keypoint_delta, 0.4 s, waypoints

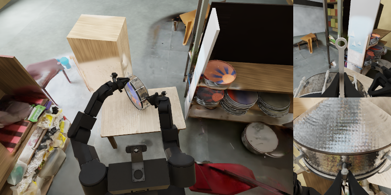R -13 1056 721, -74 43 52, 27 89 -36, 9. L -144 896 769, 81 4 58, 58 -6 -81, 7. Camera 1281, -2 82 57, 100 2 0

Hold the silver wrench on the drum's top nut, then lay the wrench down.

R500500500502508496497492503 L506494511500491499508489489
